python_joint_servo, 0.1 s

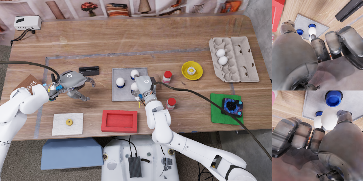R joints -43 -30 -59 -120 -65 -57 26, 511 4 73, 25 17 -95, -95 24 -21, 39, tips -52 -139 232, -50 -189 233, -19 -137 131, 1 -142 128, 18 -151 119. L joints 58 66 3 -108 12 -26 -32, 460 218 156, -6 -16 -98, 95 -31 0, 54, tips -84 133 223, -84 198 223, -42 139 132, -21 145 131, -2 149 119. Camera 102 24 1036, 37 -2 -93, -6 -100 0
right.servo_j([-0.746, -0.517, -1.023, -2.088, -1.127, -1.001, 0.450])
right.gripper.move(0.039)
right.move_thumb(-0.052, -0.139, 0.232)
right.move_index(-0.050, -0.189, 0.233)
right.move_middle(-0.019, -0.137, 0.131)
right.move_ring(0.001, -0.142, 0.128)
right.move_little(0.018, -0.151, 0.119)
left.servo_j([1.020, 1.148, 0.060, -1.885, 0.206, -0.457, -0.561])
left.gripper.move(0.054)
left.move_thumb(-0.084, 0.133, 0.223)
left.move_index(-0.084, 0.198, 0.223)
left.move_middle(-0.042, 0.139, 0.132)
left.move_ring(-0.021, 0.145, 0.131)
left.move_little(-0.002, 0.149, 0.119)

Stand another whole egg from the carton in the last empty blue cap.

right.servo_j([-0.772, -0.497, -1.015, -2.027, -1.088, -0.968, 0.379])
right.gripper.move(0.031)
left.gripper.move(0.056)
